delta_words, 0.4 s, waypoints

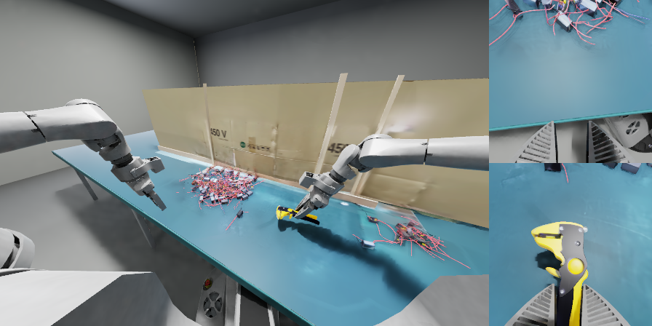R 247 498 467, -38 91 14, 34 -1 94, 29. L -371 431 453, 12 98 18, 81 0 -58, 37. Base. Camera 573, 0 45 89, 100 0 0

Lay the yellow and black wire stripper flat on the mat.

R right 21 down 32 near 33 ccw 11 tipleft 1 close 10 L right 0 tipaway 0 open 1 B500500500
